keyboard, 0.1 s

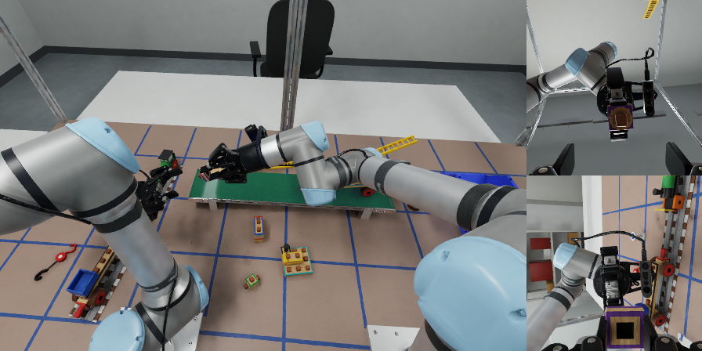R -143 542 500, -90 43 -2, 43 90 -2, 31. L -227 570 493, 92 -38 5, -7 -3 100, 80. Camera 897, 1 74 67, 100 -1 0

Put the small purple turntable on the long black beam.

R> x31 L> d1
